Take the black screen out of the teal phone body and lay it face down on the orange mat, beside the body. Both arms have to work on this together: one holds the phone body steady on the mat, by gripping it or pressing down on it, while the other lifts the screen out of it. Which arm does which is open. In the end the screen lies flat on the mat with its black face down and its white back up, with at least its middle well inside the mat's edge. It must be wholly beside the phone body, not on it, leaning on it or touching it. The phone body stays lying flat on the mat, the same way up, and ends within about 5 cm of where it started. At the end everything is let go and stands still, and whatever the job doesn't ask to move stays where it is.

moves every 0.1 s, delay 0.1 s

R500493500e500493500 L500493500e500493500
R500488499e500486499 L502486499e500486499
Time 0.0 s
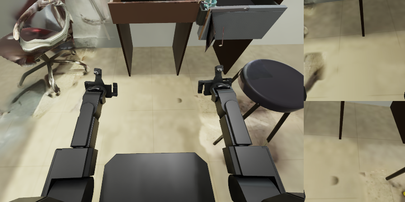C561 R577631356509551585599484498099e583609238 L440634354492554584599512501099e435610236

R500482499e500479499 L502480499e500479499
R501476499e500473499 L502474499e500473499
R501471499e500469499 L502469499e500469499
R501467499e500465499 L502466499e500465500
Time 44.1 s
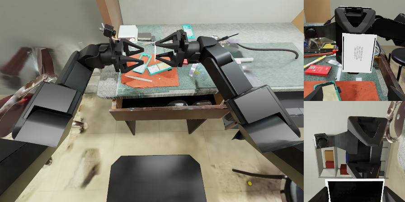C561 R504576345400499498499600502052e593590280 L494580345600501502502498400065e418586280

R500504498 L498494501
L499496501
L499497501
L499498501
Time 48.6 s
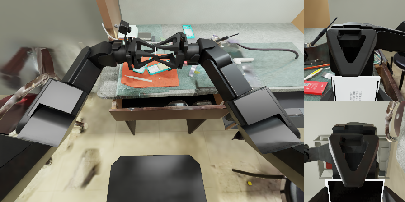C561 R504577345400499498499600501052e593590279 L507577343600500502502500400039e420585283

R500498501500500500514
R501499501500500500510
Re489508496
R506498500e491509494
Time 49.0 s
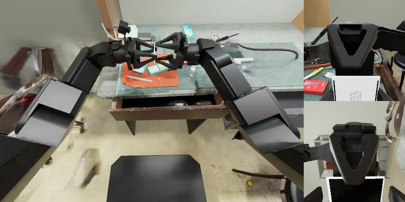C561 R504577345400499498499600500064e593590279 L506577344600500502502500400039e420585282

R509496501
R518500499 L503500500499500503500e494493503
R528499500 L505500500499499506500e492490505
R536501497508503497500 L505498497500500509500
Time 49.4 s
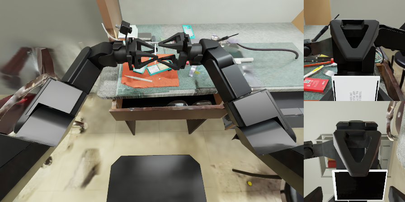C561 R508577344400498497498600500064e592592277 L507578344600503503503498400039e419584283

R540501493515506496500e521503475 L506496496500501511500
R536499487517506495500e520505472 L509498495500501515500
R532495486518506496500 L511498495501500517500
R531493487519506495500 L511499493500501518500
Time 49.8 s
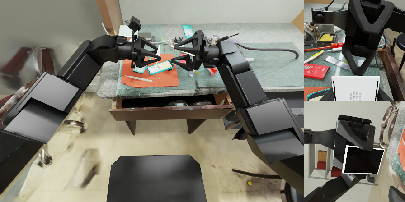C561 R521577342400500504501598519064e599593269 L510580344597523505506497400039e416579287

R531492487518506495500 L512499493499501518500
R528493487517506495500 L511500495500501518500
R527493487517506495500 L511500494500501517500
R526492487518506495500 L512503494499501518500
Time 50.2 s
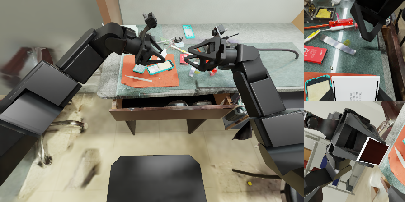C561 R530574338401501511505591540064e605593261 L513582344588547505508497400039e416573291

R526491487518506495500e518495477 L513503493499501518500
R526491487517506495500e516495478 L516502493499501517500
R526492487517507493500 L516503492499502517500
R524490487518507494500 L514505493499502517500
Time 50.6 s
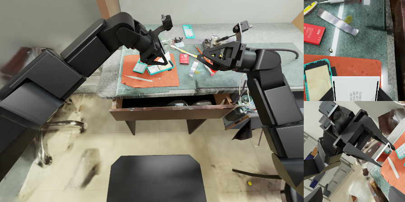C561 R540569332402500521513576564064e611593252 L515586344569573506512497401039e420567298

R523490486518506495500 L514507493498501517500
R516494493510504496500 L513509494498500518500
R508500498502502496500 L513512495499501518500e521473521
R503501500500501497500 L511514497499501518500e521468522
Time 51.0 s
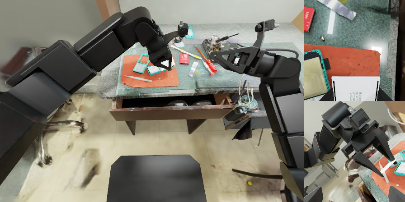C561 R546566328404497527519563576064e613593246 L517589342550587504513497401039e426563303

R502501500501501497500 L504516500499500521500
R503501500501501497500 L506520498497499519500
R503501500500501497500 L509523496497499519500
R502500500 L506522498498499517500e529476514
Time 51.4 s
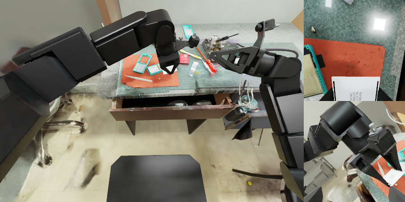C561 R547566329404498527520562576064e613593246 L520597341521598502515499401039e436553311

L504517501499499513500e524471514
L497512504500500513500
L500512501499499509500
L503512498499500504500
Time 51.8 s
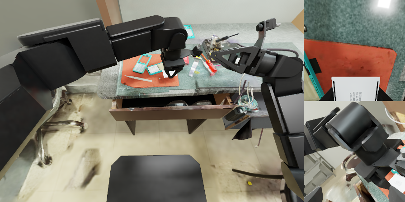C561 R547566329404499528521562576064e614592246 L520602342504600501516501401039e444546315

L503510498e509483505
L501510498e507479506
L496507502500500504500
L500505503
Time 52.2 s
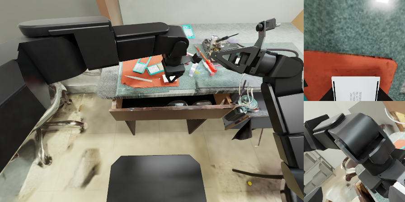C561 R547566329404499528521562576064e614592246 L521608341500600500516500401039e447541316

L501506499e507487503
L503503497e506486503
L500500500500500500500 B500500500
L500500500500500500500
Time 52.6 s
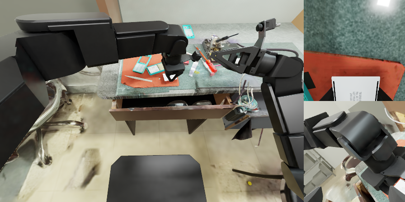C561 R547566329404499528521562576064e614592246 L521608342502600500518500402039e448540317

L503493501
L502494500
L502496499
L502496499e498506499
